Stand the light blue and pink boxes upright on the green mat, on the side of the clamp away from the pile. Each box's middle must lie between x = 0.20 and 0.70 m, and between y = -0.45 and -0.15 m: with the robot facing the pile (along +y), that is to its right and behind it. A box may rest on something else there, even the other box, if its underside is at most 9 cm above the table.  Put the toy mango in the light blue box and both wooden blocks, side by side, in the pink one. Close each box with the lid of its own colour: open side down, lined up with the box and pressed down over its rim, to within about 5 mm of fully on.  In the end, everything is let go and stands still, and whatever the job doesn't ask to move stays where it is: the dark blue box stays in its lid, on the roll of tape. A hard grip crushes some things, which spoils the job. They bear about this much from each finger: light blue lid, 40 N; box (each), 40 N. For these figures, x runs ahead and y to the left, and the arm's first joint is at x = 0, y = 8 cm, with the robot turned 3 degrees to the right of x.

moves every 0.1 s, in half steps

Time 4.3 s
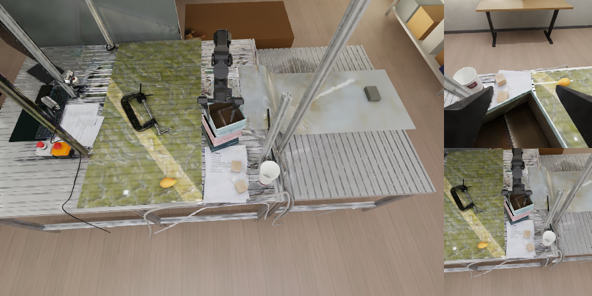C563 R500690379499558419400499501087

R505502502503498501500
R517504507509494500500
R533506518516488501500
R546510531523480502500
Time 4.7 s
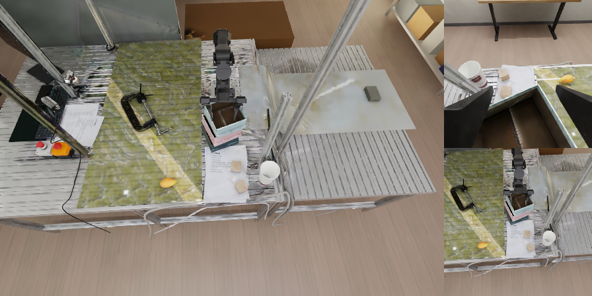C563 R504691382503564424400499495087

R553512541530476503500
R557510550534474506500
R557508559534472506500
R551506564534472506500
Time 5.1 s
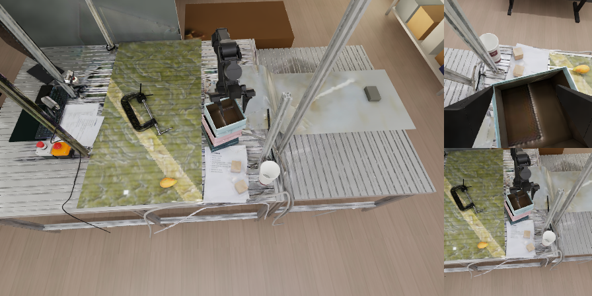C563 R515693392512580442403498477087

R542504564532476507500
R534502557526478508500
R524500546520484506500
R514500529512490503500
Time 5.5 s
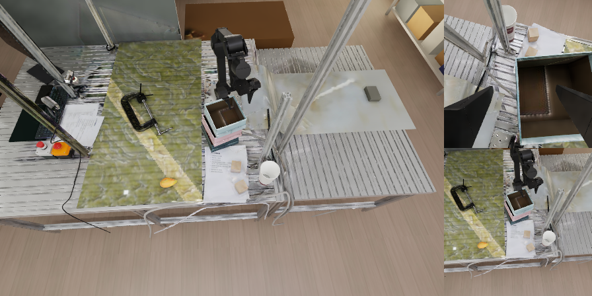C563 R521693402516589458407499463087

R505500511505496502500
hold
hold
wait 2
R501508502
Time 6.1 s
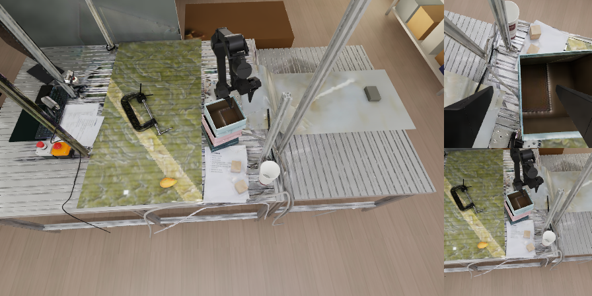C563 R522693403516590460407499463087

R502528504497498504500
R501550506495496509500
R497564508494496512500
R496564511494496510500
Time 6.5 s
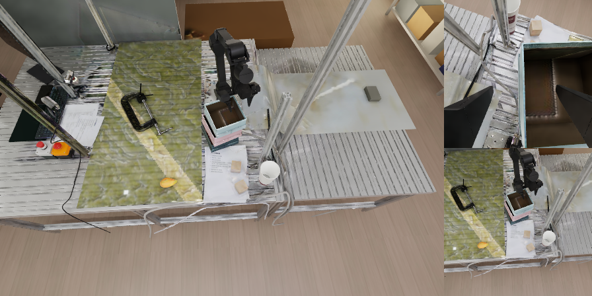C563 R522703405512590458408493460087

R497546508496498506500
R499518503
hold
hold
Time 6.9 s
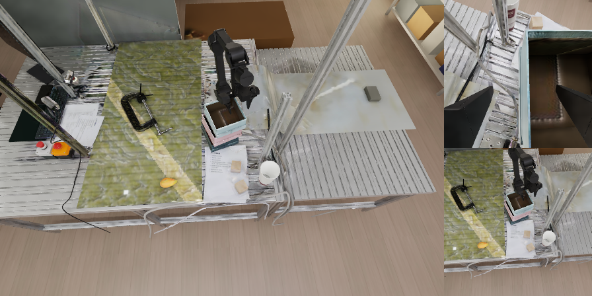C563 R522707405510590457409491460087

hold
hold
R500500500500500500460
R500500500500500500460
R500500500500500500460
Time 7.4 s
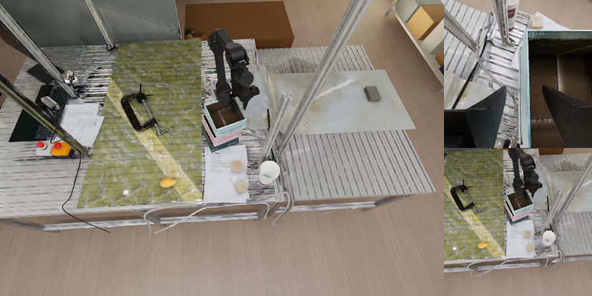C563 R522707405510590457409491460039

R500500500500500500460
R500500500500500500478
R500500500500500500492
hold
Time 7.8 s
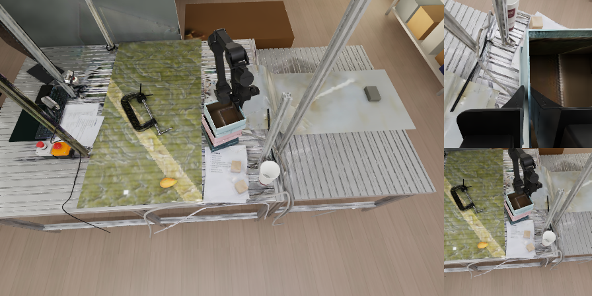C563 R522707405510590457409491460002

hold
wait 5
R500488500
R503460501
R504438505
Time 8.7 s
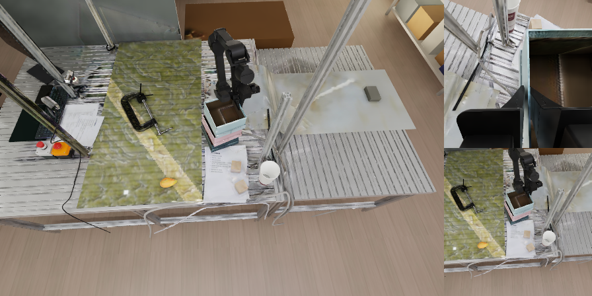C563 R522702406510589457409491460002

R504446505
R502476504
R500496500
hold
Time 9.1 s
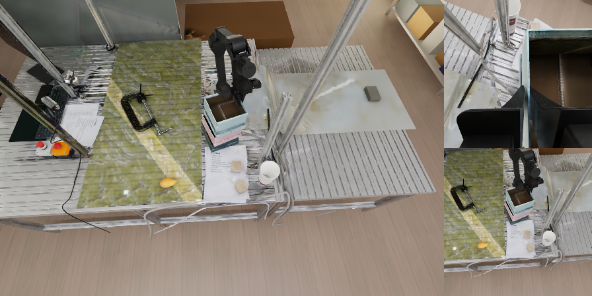C563 R522697406510589457409491460002

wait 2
R495498494500502500500
R480492476500512500500
R455484453499526498500
R429478436499538498500
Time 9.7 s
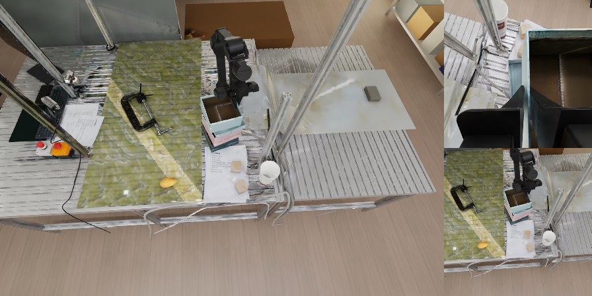C563 R516695400505589456405491471002

R402476425499546498500
R380476425499552498500
R358480431499556498500
R346486443499556498500
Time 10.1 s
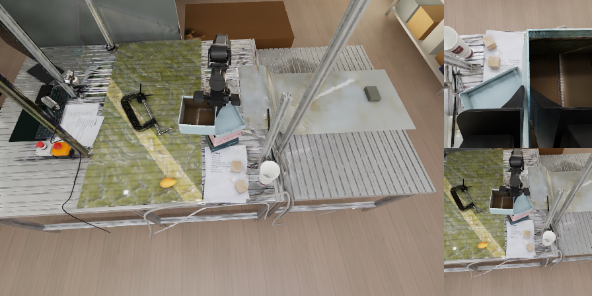C563 R491692385490589456401493507002

R341492459499554498500
R345496477499550498500
R362498491499542498500
R394500500500532500500
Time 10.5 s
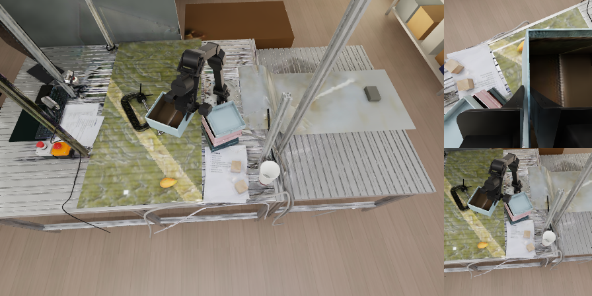C563 R462691381477590462408493539002

R435500503500520500500
R476500500500508500500
R496500502
hold
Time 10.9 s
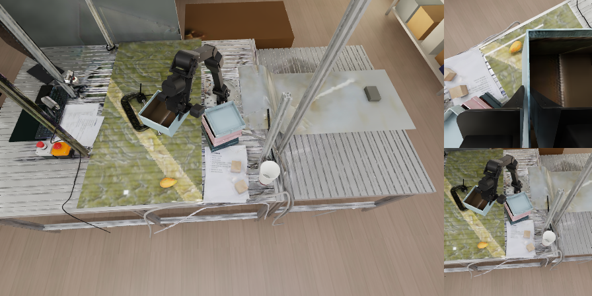C563 R456692381475590463410493544002

hold
hold
hold
R494500501
R479504503500506500500
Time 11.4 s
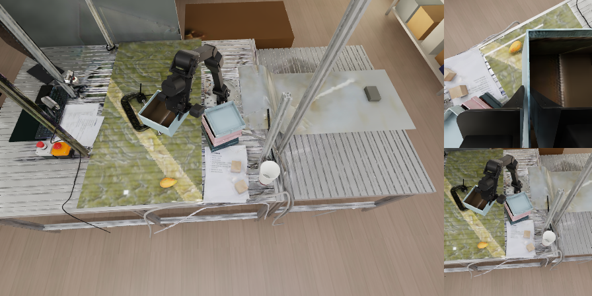C563 R455692382475590463411493545002

R459510506499514498500
R437516512499520498500
R417522522500524500500
R400526532500530500500
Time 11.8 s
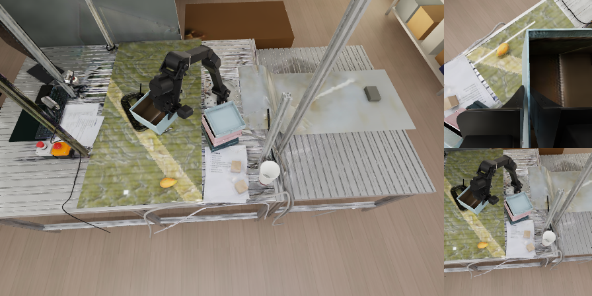C563 R442695385470590467418494557002

R384532545499536498500
R369536560499540498500
R363540579499544498500
R357546600500548500500
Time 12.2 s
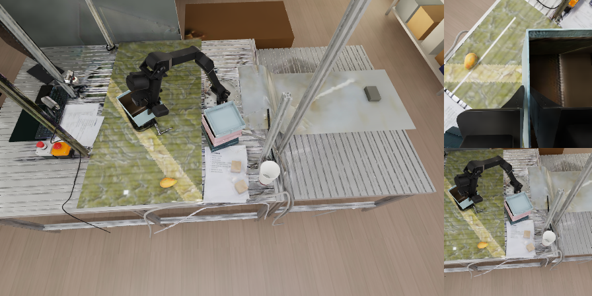C563 R416703399463590476438495578002

R357550622497552499500
R361552644497554499500
R369556667497554499500
R382558688500556500500
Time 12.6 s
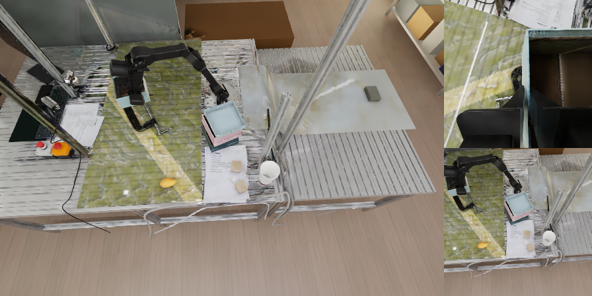C563 R389713430457590491471496596002

R399560706498558501500
R419562721497558499500
R443564729497558499500
R468564735498556501500
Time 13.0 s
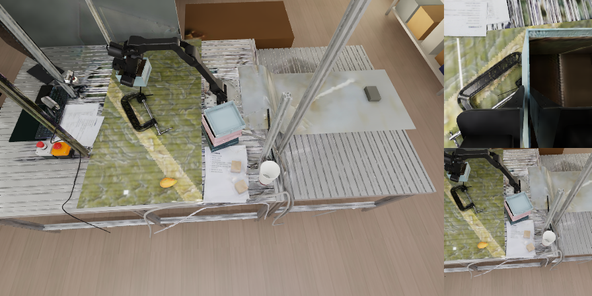C563 R374726474457590508512497599002

R493564734498556501500
R515562730498554501500
R537560720498552501500
R555560707497550499500
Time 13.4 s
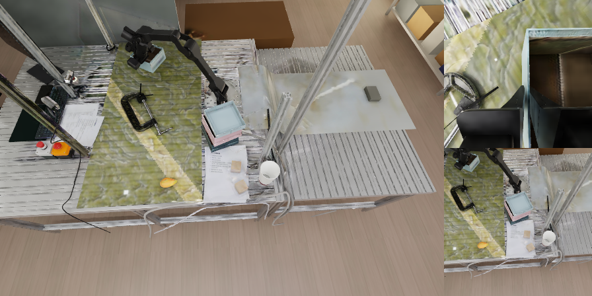C563 R379739520462590522548498588002

R567556690497546499500
R577550669500542500500
R581546650501538502500
R578542625500532500500
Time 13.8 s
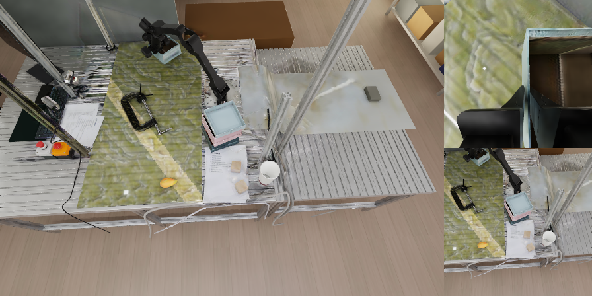C563 R394749552470590532571499571002

R573536602498528501500
R561526577498522501500
R544520554500516500500
R526512532500510500500
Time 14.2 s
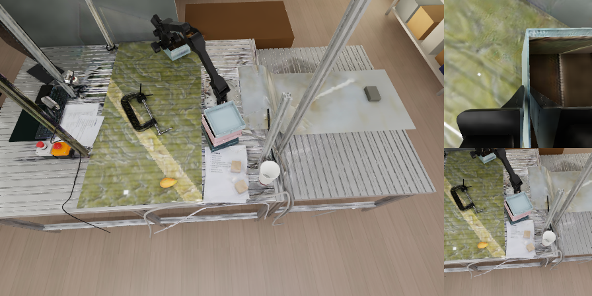C563 R406754567474590535580499560002

R510504511
R504502503
hold
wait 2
R498510501
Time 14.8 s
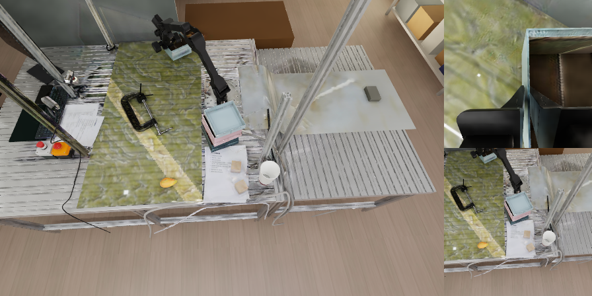C563 R406754568475590536581499559002

R498528501
R500536500
R500524500
R500506500
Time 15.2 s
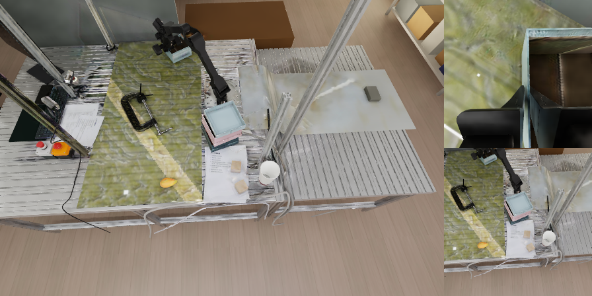C563 R406759568475590535581499559002

hold
hold
hold
R500496500500500500540
R500492500500500500540
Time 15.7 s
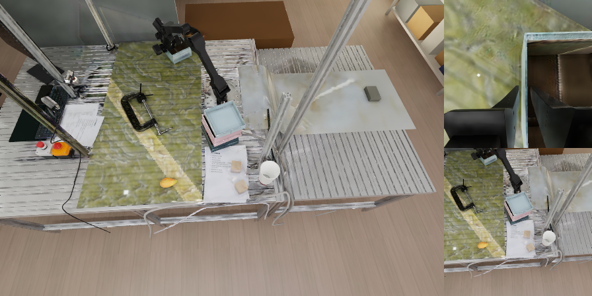C563 R406759568475590536581499559026

R498482501500500500540
R500478500500500500535
R500476500500500500521
R501476497
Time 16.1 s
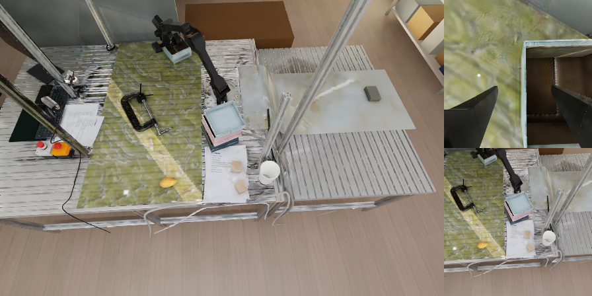C563 R406754568474590536581499559073

R501476497
R502476499
R500476500
R501476502
